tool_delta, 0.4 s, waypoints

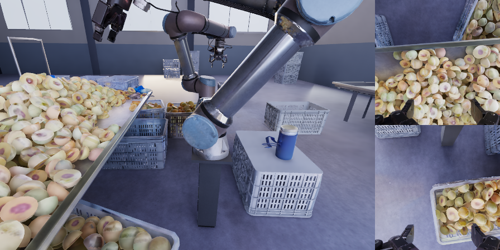R 261 131 1645, 0 99 12, -99 -2 11, 88. L -270 -27 644, -48 88 4, -6 1 -100, 88. Camera 804, 0 38 93, 100 -1 0

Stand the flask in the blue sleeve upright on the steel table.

R568282491506507561500
